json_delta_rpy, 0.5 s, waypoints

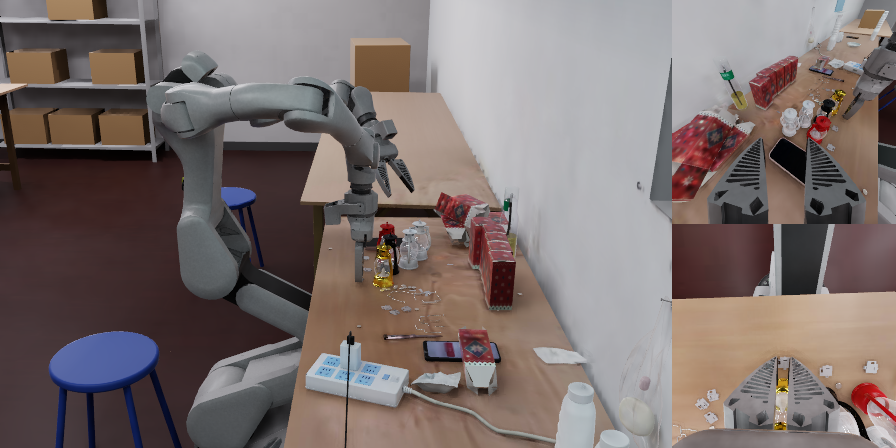R 414 -35 22, -1 -1 -100, 0 100 -1, 20. L 516 275 171, 42 -58 -70, -81 -59 0, 75. Camera 520 -1768 804, -9 93 -34, 100 10 0

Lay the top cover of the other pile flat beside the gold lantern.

{"right": {"position": {"x": 1.3, "y": 1.3, "z": -3.5}, "rotation": {"roll": 0.1, "pitch": -0.2, "yaw": -0.2}}, "left": {"position": {"x": -0.1, "y": -0.1, "z": -0.2}, "rotation": {"roll": -0.1, "pitch": 0.0, "yaw": 0.0}}}
